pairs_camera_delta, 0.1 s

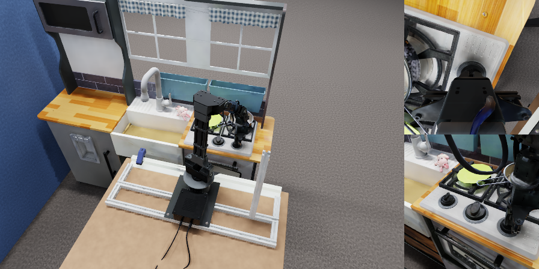R 148 26 1210, 1 72 69, 4 69 -72, 8. Camera 895, 0 -71 -70

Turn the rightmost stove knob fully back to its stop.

position x=+0 y=+0 z=+0 rotation rx=+0.3 ry=-17.3 rz=-17.0 grip=-8
